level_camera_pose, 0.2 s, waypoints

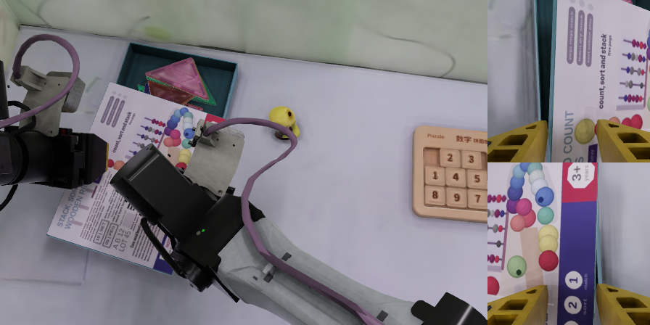R -68 739 245, -13 82 56, 93 30 -22, 34. L -201 723 286, 39 84 38, 92 -32 -22, 35. Camera 817, 0 94 35, 100 0 0
R483685311487582556593530478034 L450681322539584538592468478035

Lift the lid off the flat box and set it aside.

R478680301479577560591538482034 L451682308546583532589461474034
